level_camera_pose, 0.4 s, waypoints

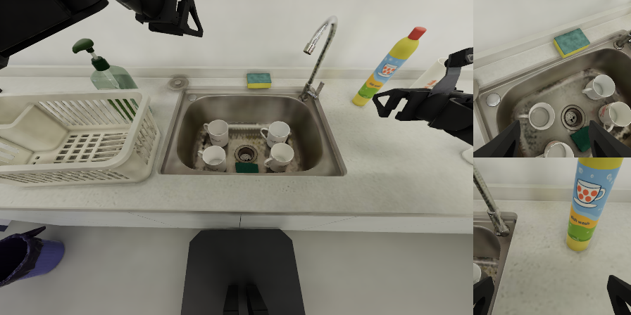R 431 272 349, -1 43 90, 100 -2 1, 94. L -112 153 436, 42 71 57, 87 -13 -47, 58. Base. Camera 413, 0 86 51, 100 0 0
R608568337499543590600498501094 L472538359542571557587487453058 B500500500

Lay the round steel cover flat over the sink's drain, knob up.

R614565344508535593600499492095 L448562380525572565595471495057
